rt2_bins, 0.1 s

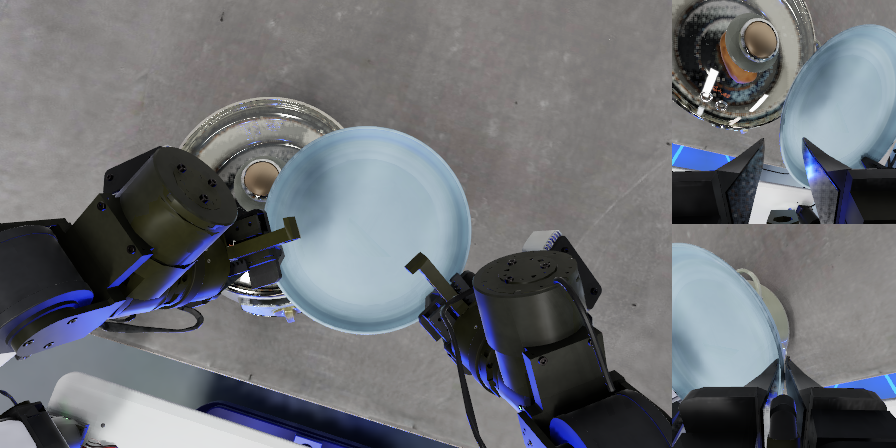R 278 -76 249, 30 35 -89, -42 -78 -45, 4. L 266 91 267, 30 -35 -89, 45 -77 45, 33. Camera 208 2 799, 20 6 -98, 29 -96 0

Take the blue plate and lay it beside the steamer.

0 128 128 128 128 128 128 255 128 127 125 128 128 128 179
